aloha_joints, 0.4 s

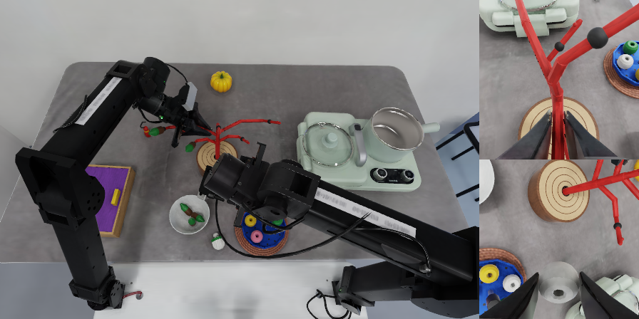R joints 64 89 90 -68 25 -15, 229 -29 237, 53 9 -84, 82 -29 49, 33. L joints -15 118 111 -72 50 76, 386 66 197, -9 -77 -64, -99 11 0, 8. Camera 0 6 770, 46 -4 -89, -1 -100 4
[-0.269, 2.060, 1.934, -1.250, 0.880, 1.334, 0.09, 1.113, 1.549, 1.570, -1.194, 0.440, -0.270, 0.36]

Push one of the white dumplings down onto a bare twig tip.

[-0.276, 2.065, 1.931, -1.252, 0.839, 1.328, 0.00, 1.113, 1.695, 1.834, -1.235, 0.539, 0.455, 0.33]
